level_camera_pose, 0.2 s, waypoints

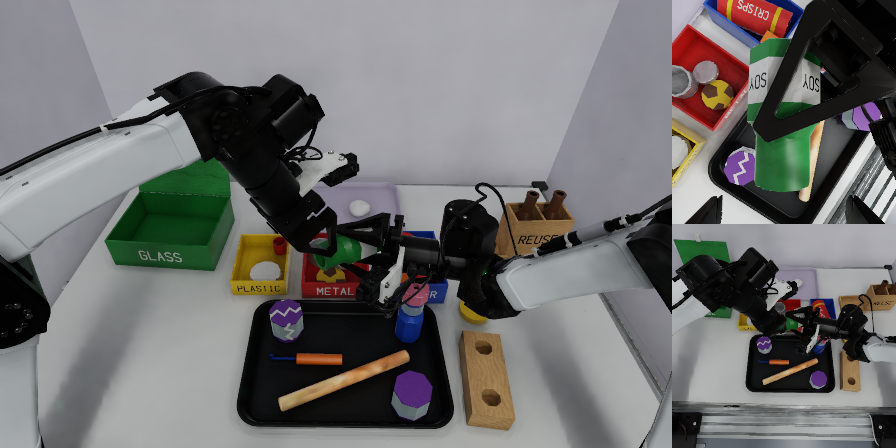R 15 457 473, -97 3 22, 0 99 -14, 54. L -27 409 444, 43 89 17, 56 -12 -82, 72. Camera 677, 1 66 75, 100 -1 0
R504614368403503522500599486054 L493602361543589517556488418072

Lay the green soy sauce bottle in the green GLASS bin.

R503614368402503521500599486013
